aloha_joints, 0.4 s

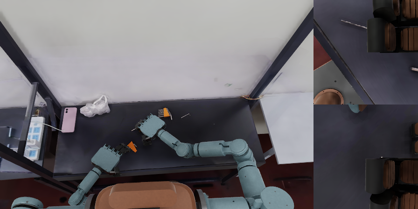R joints 156 -87 -29 71 -29 -36 -65, 417 -3 27, -24 -15 -96, -92 -27 28, 78, tips -75 -64 115, -95 -154 118, -72 -167 115, -14 -82 62, 6 -92 54. L joints -67 -70 -49 119 -135 18 -43, 273 149 37, -19 3 -98, 96 -19 -19, 117, tips -80 58 118, -105 188 105, -81 201 100, -12 82 61, 8 92 53. Camera -28 -20 1284, 45 -3 -89, -5 -100 1
[-1.165, -1.217, -0.860, 2.070, -2.362, 0.306, -0.748, 0.79, -0.080, 0.058, 0.118, -0.105, 0.188, 0.105, -0.081, 0.201, 0.100, -0.012, 0.082, 0.061, 0.008, 0.092, 0.053, 2.720, -1.515, -0.513, 1.243, -0.505, -0.633, -1.131, 0.54, -0.075, -0.064, 0.115, -0.095, -0.154, 0.118, -0.072, -0.167, 0.115, -0.014, -0.082, 0.062, 0.006, -0.092, 0.054]

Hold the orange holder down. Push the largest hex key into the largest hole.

[-1.218, -1.208, -0.849, 2.037, -2.393, 0.298, -0.749, 0.79, -0.079, 0.058, 0.118, -0.105, 0.188, 0.105, -0.082, 0.202, 0.100, -0.012, 0.082, 0.061, 0.008, 0.092, 0.053, 2.655, -1.481, -0.403, 1.212, -0.587, -0.516, -1.200, 0.53, -0.075, -0.064, 0.115, -0.095, -0.154, 0.119, -0.072, -0.167, 0.115, -0.014, -0.082, 0.062, 0.006, -0.092, 0.054]
